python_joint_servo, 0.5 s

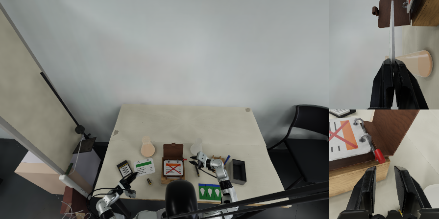R joints -37 -47 10 5 24 24 63, 342 -105 118, 41 81 -41, 91 -40 11, 22. L joints 5 49 34 15 38 -79 5, 245 224 149, 72 -69 -1, -1 0 -100, 3. Camera -116 59 1077, 68 0 -73, -1 -100 -1
right.servo_j([-0.650, -0.822, 0.167, 0.087, 0.413, 0.420, 1.095])
right.gripper.move(0.022)
left.servo_j([0.095, 0.853, 0.599, 0.263, 0.664, -1.382, 0.090])
left.gripper.move(0.003)

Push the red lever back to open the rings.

right.servo_j([-0.656, -0.757, 0.218, 0.032, 0.364, 0.441, 1.001])
right.gripper.move(0.027)
left.gripper.move(0.000)
